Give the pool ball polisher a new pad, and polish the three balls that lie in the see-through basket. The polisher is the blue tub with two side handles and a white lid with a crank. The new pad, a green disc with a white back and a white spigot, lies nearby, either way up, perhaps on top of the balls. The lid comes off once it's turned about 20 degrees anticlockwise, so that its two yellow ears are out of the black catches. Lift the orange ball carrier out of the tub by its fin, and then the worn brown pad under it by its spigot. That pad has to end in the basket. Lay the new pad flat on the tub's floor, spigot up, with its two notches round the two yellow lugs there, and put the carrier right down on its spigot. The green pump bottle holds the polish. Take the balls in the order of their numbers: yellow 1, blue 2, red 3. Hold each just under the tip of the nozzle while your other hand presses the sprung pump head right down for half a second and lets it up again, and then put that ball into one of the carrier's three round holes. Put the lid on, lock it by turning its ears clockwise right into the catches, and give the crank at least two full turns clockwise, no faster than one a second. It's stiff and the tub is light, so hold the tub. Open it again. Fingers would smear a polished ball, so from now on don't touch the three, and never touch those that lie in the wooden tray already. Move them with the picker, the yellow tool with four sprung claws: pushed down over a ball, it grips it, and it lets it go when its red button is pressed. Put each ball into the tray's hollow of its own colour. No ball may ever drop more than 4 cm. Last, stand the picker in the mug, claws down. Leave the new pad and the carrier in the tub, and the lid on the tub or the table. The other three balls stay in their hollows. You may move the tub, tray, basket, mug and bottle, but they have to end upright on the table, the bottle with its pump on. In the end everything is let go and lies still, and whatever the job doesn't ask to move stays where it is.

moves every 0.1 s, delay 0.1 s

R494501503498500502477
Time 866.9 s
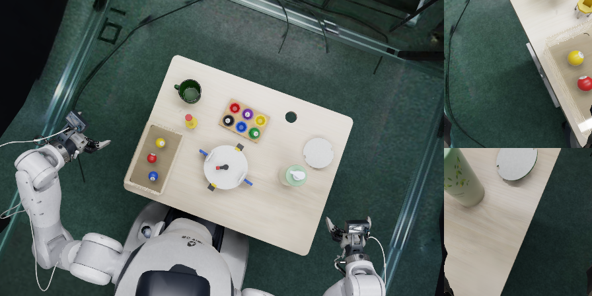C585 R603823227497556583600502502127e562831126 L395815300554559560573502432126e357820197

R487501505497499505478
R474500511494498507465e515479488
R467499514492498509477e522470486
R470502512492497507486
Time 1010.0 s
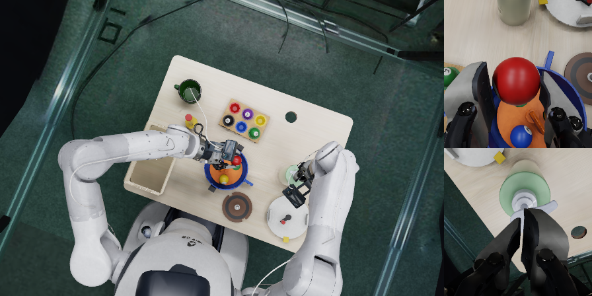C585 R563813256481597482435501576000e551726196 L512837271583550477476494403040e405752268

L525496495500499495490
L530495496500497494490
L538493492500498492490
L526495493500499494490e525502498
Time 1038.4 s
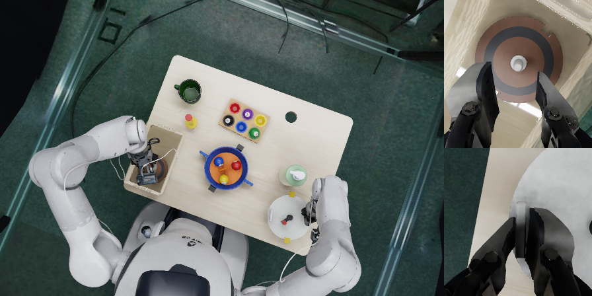C585 R582863215494587450401500512009e569745200 L428862264509588453402501482034e393741262

R502496498 L500491500
R502497498 L500493500
R502498498 L499494500
R502499499 L499495500
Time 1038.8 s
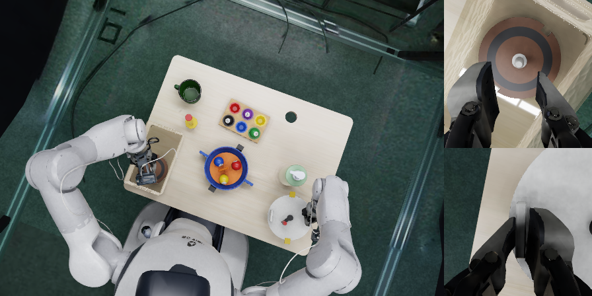C585 R582862215494587450401500512009e569745200 L428859264509588454402501482034e392738260

R502499499 L500495500
R502499499 L500494499
R502500499 L500494499
R502500499 L500497500
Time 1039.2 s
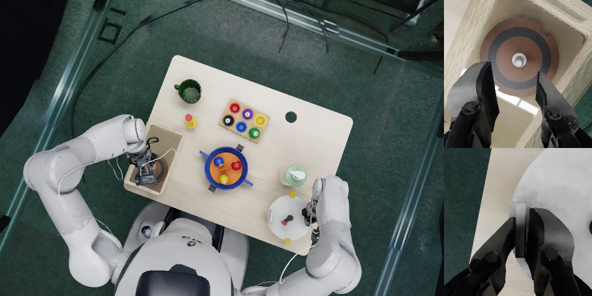C585 R582862215494586450401500512009e569744200 L428857264509588454402501482034e392737260

R502500499
R502500499
R502500499
R502500499
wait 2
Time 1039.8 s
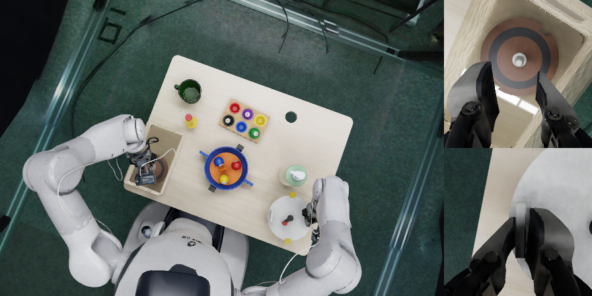C585 R582862215494586450401500512009e569744200 L428856264509588454402501482034e392736259

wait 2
R495494500
R489489500
R475481501
R464476504
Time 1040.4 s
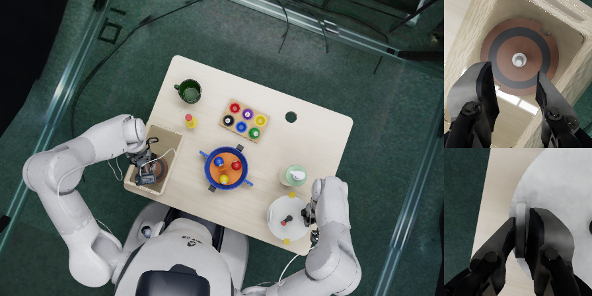C585 R580859214494586450401500514009e568742199 L428856264509588454402501482034e392736259

R461477509500498500492
R464482511
R466486511
R467488514
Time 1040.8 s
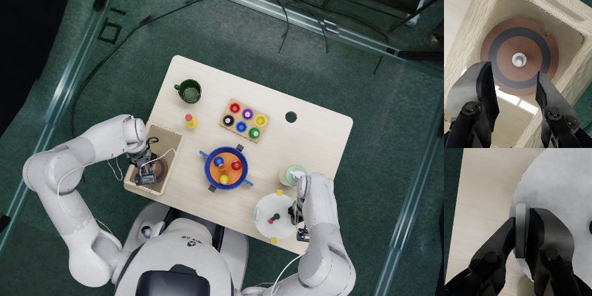C585 R566851218494586450401501513009e562735199 L428856264509588454402501482034e392736259

R466490517499499500492
R467492518
R469495520
R469496522
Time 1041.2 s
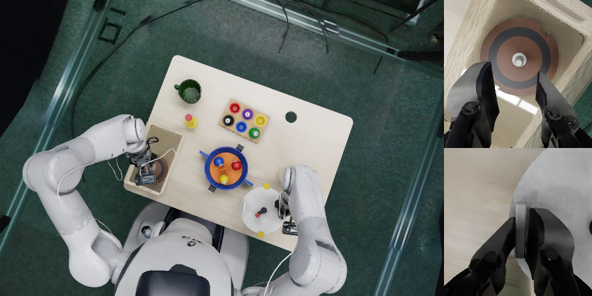C585 R554847224495586449401502513009e556734202 L428856264509588454402501482034e392736259

R470497522
R470499523499500500492
R470501525
R471503526
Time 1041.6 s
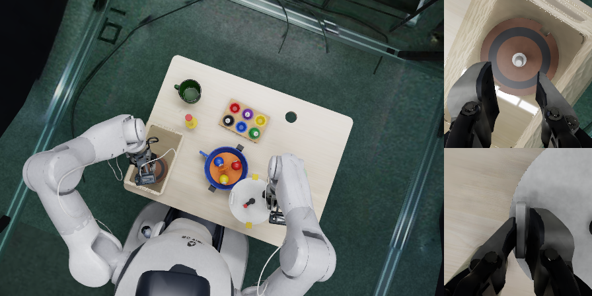C585 R543846233495586449401502514009e550736208 L428856264509588454402501482034e392736259

R473504526
R473505527e478515519
R474506527e478517519
R476507528500500500492
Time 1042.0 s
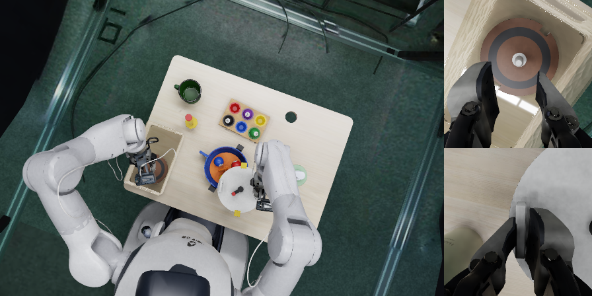C585 R533847243494586449401502514009e543742215 L428856264509588454402501482034e392736259

R476509529
R476509528499501501492
R479510525
R483510521
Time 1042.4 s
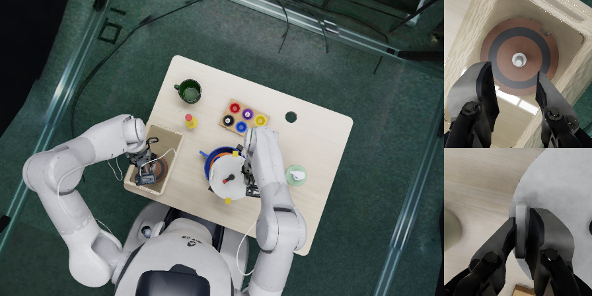C585 R525850254494585448401503516009e536751222 L428856264509588454402501482034e392736259

R486508517
R489507513
R491506510500501500492
R494504506
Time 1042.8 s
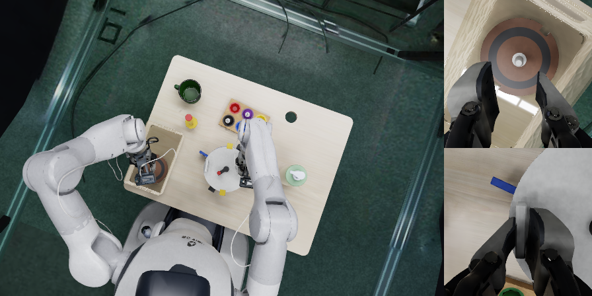C585 R520853261493585448401502516009e532758226 L428856264509588454402501482034e392736259

R496503505
R496504505
R496504504
R497503503
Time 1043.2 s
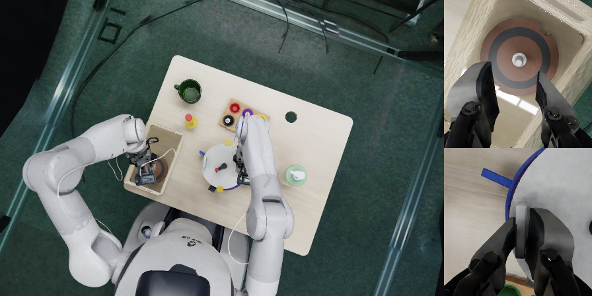C585 R518854263493586449401502517009e530761227 L428856264509588454402501482034e392736259

R499503504e485503502
R499503504
R501503503
hold
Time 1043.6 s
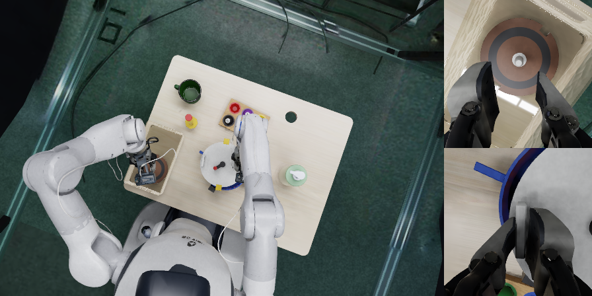C585 R517855265493586449401502517009e525762228 L428856264509588454402501482034e392736259

hold
hold
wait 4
R501500498500500500492
R503500497
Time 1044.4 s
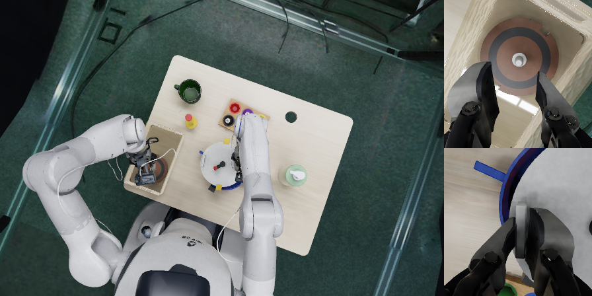C585 R517856265493586449401502517009e525763228 L428856264509588454402501482034e392736259

R504501496
R504501496501501500492
R504500496e513494498
R504499496e515495498
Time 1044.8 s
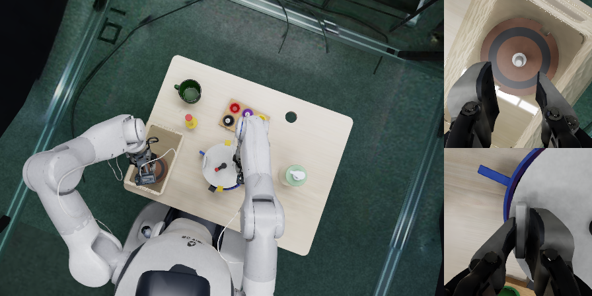C585 R519856263494586450401503517009e526761227 L428856264509588454402501482034e392736259

R498500497501501502492
R498501497
R500502497
R501503498
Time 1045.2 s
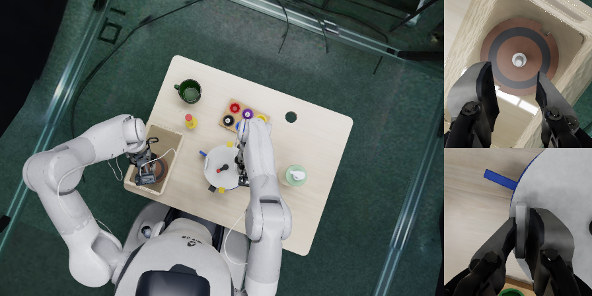C585 R520857262493586450402502518009e530760227 L428856264509588454402501482034e392736259

R500502498
R499503499
R499505500
R499506500e507506501
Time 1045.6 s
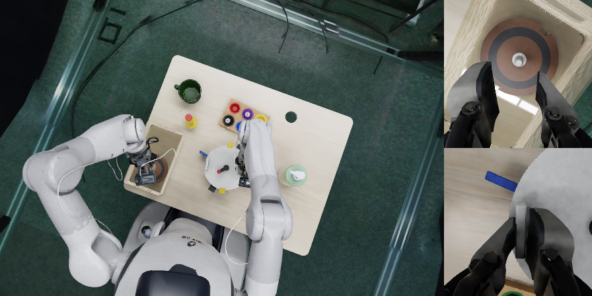C585 R520858261493586450402502518009e530760227 L428856264509588454402501482034e392736259

R499505500e508505501
R496504501
R497505501
R499506501
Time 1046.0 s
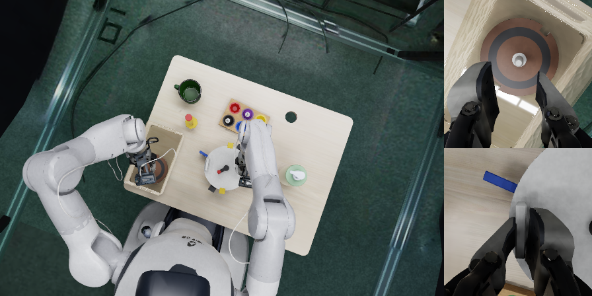C585 R521860261493586450402502518009e532762227 L428856264509588454402501482034e392736259

R499505501
R499505501
R499505501
R500506501
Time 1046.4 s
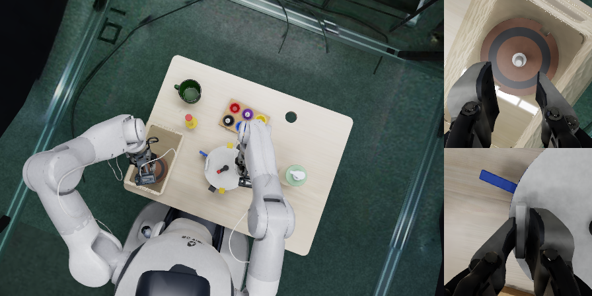C585 R520862261492586450402502518009e532763227 L428856264509588454402501482034e392736259

R500506501
R500506501
R500506500
R500506500
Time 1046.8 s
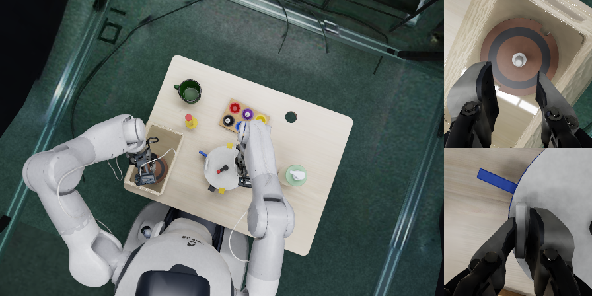C585 R520864261492586450402501518009e532765228 L428856264509588454402501482034e392736259

R501506501
R500500500
hold
hold
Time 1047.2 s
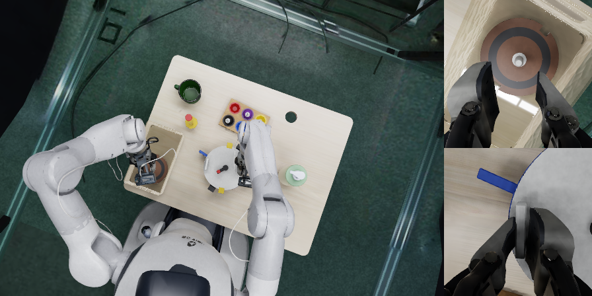C585 R520864261492586450402501518009e532765228 L428856264509588454402501482034e392736259

hold
hold
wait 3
R499496500499503501492
R499492501499506501492
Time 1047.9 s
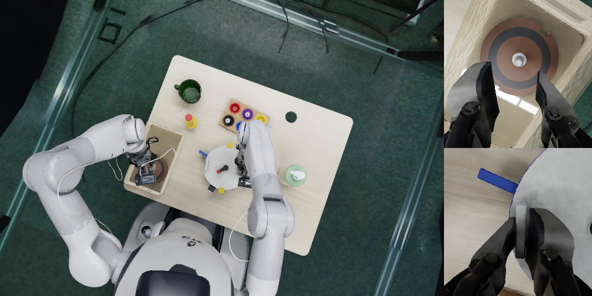C585 R520864261492586450402502519009e532764227 L428856264509588454402501482034e392736259

R498483502500512501492
R496476504501516501492
R495474507501518502492
R493475507501519502492
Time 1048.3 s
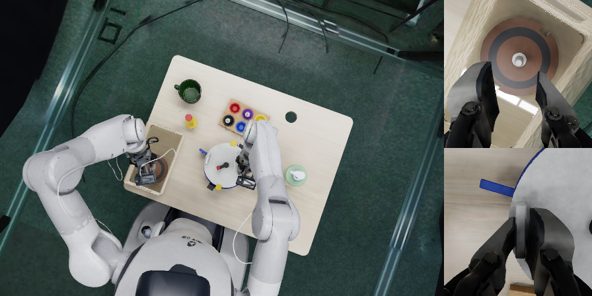C585 R519858262483586452407501536009e535760226 L428856264509588454402501482034e392736259

R491479507500519502492
R489481507500519502492
R487486508501519502492
R487488507501519501492
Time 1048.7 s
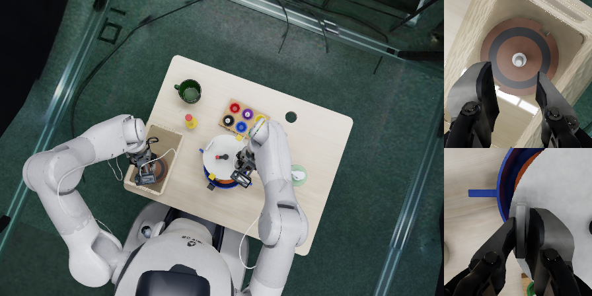C585 R516851264470586458418500558009e539755223 L428856264509588454402501482034e392736259

R486491506500519501492
R486493505500519502492
R486495505500519502492
R486495504500519502492e499487494
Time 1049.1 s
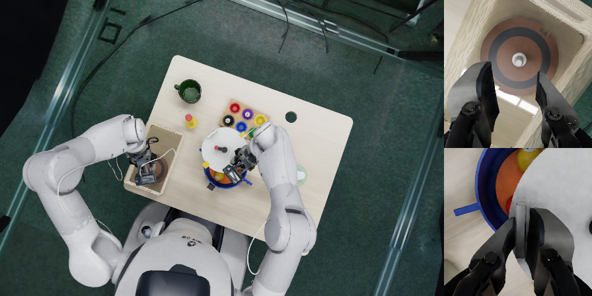C585 R511849268458586470441499580009e543750220 L428856264509588454402501482034e392736259

R486496503500518502492e493484494
R492499502500518500492
R493500501499519500492
R491499501499519500492
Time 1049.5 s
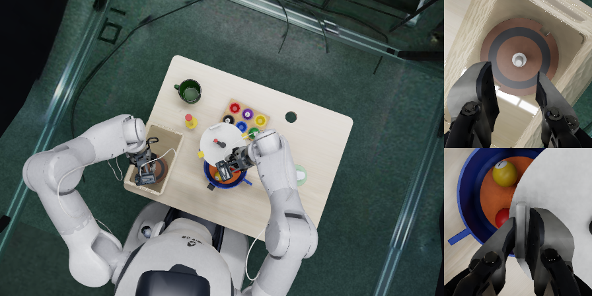C585 R505848269450585482461497592009e542746218 L428856264509588454402501482034e392736259

R492499501500519500492e486483493
R492500500500519500492e484483493
R495501500499519500492
R494501500500519500492
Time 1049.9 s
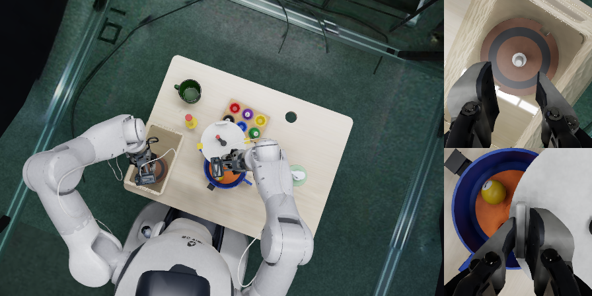C585 R501848270446584496489498599009e538740215 L428856264509588454402501482034e392736259

R493501500500519500492
R493501498500519500492
R494501499500519500492e500489491
R494501499500519500492e504491491
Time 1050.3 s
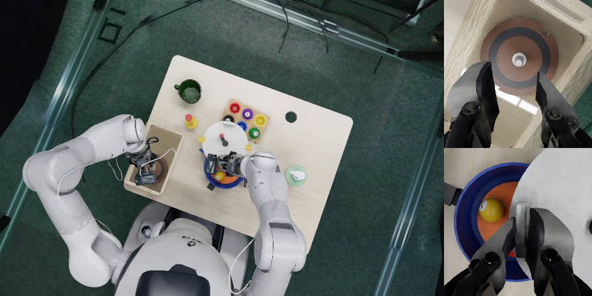C585 R497849270448584513520498598009e533734212 L428856264509588454402501482034e392736259

R489498499500519502492
R489499499500518501492
R490500499500518501492
R490500498501518501492e505495494
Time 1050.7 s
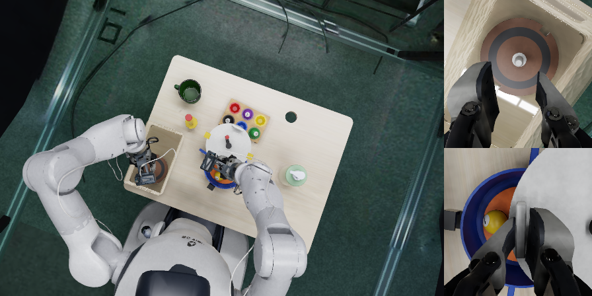C585 R495849270452584525544499590009e533731210 L428856264509588454402501482034e392736259

R491500498501518500492e509496494
R489499498500519502492
R490499498500519502492
R492500498500518501492
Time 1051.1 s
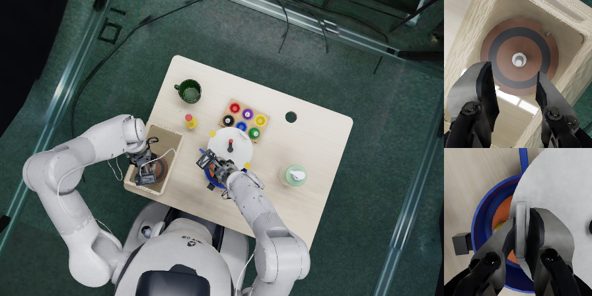C585 R492850270462584539570499571009e534730208 L428856264509588454402501482034e392736259

R491501498500518501492
R491501498501518501492e505504503
R491501498501518501492e508506505
R490501498500518502492
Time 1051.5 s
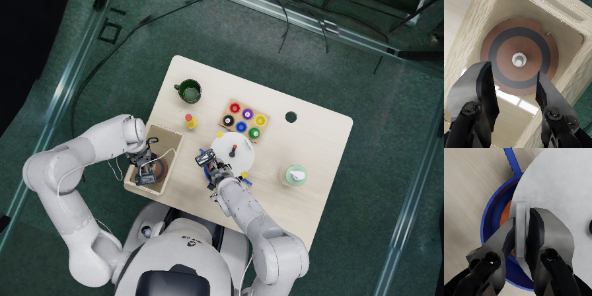C585 R491851269474584549587498549009e533730208 L428856264509588454402501482034e392736259

R491501499500518501492
R492502499501518501492
R492503498501518501492e503513511
R493503498500518501492e505516513
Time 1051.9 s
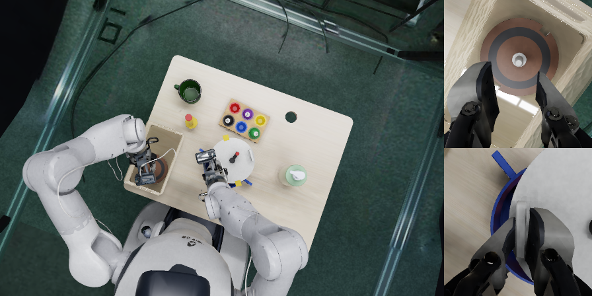C585 R490852269486583554597499526009e533732210 L428856264509588454402501482034e392736259

R493503500500518502492
R494502502501518502492
R495503501501518501492
R495503501501517500492
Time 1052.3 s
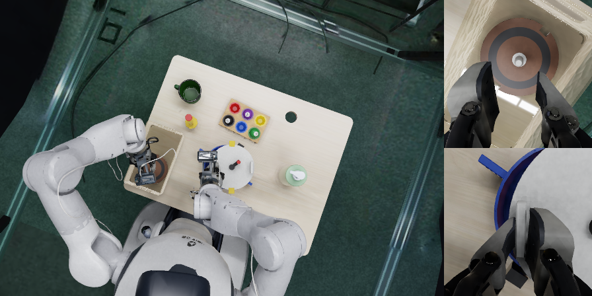C585 R489854268503584555600500495009e533738215 L428856264509588454402501482034e392736259

R495501502501512500492
R496500503501508501492
R498499503501504501492
R498499503
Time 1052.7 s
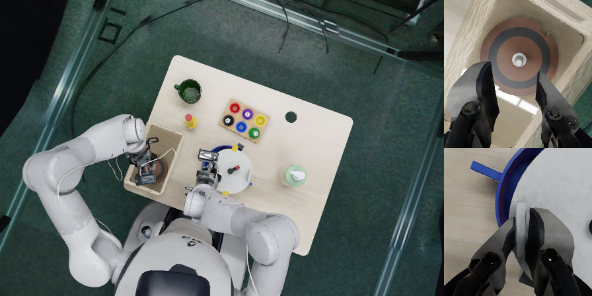C585 R488855268511583554598500479009e530741218 L428856264509588454402501482034e392736259

R499498502
R499498502
R499498502
R499498502
R499498502
R500499502
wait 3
R499499503
R497500504
R496500504
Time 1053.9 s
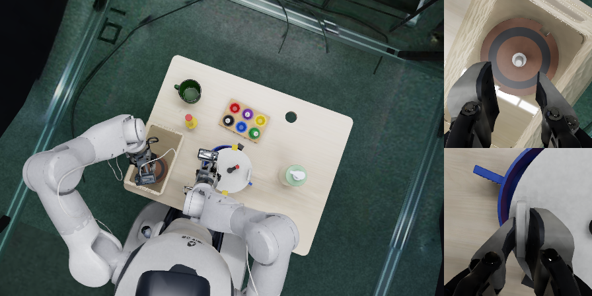C585 R488855269511583555598501479009e530742218 L428856264509588454402501482034e392736259

R496501503
R496501504500500499492
R495501503
R496500502
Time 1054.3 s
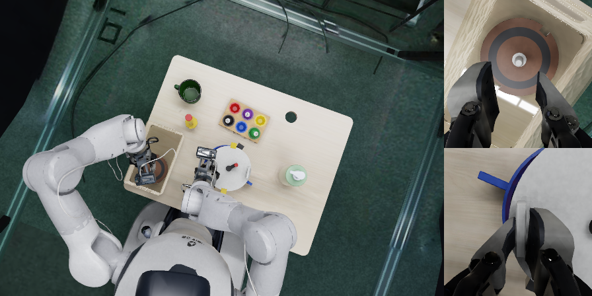C585 R487855271512583555598500479009e528742219 L428856264509588454402501482034e392736259

R497501502
R497502503
R496503503
R497503502
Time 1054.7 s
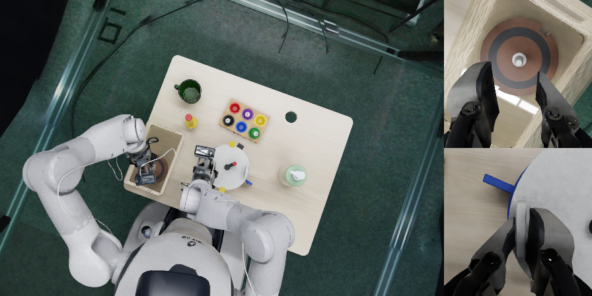C585 R485855272512583555598500479009e527743219 L428856264509588454402501482034e392736259

R499504501
R500505501
R500507500
R501508500
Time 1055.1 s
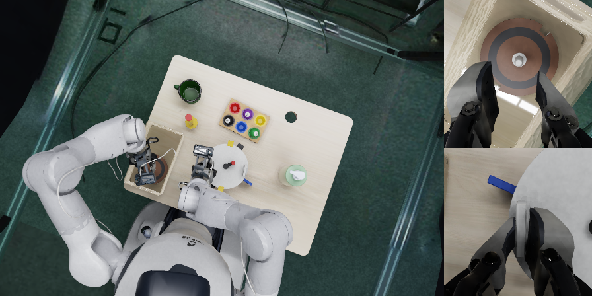C585 R484856272511583555598500479009e527744220 L428856264509588454402501482034e392736259

R502507500e503509505
R503507500e504509505
R502505500
R500505500
